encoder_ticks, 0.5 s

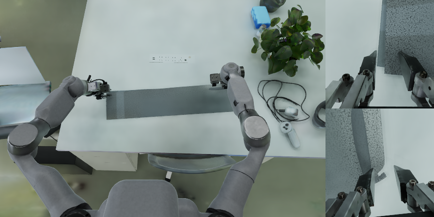R joints -155 -60 100 36 8 -4 -53, 755 -375 29, 35 -12 -93, 93 13 34, 30. L joints 152 47 -95 -60 -39 -1 41, 677 277 33, 37 -38 -85, -93 -13 -34, 30. Camera 38 -41 1268, 40 1 -91, 3 -100 0
284,1367,3186,2459,2136,2004,1447,30,3772,2583,971,1365,1604,2034,2518,30

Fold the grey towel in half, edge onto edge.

353,1405,3182,2534,2130,1982,1376,44,3703,2547,965,1300,1599,2088,2578,44
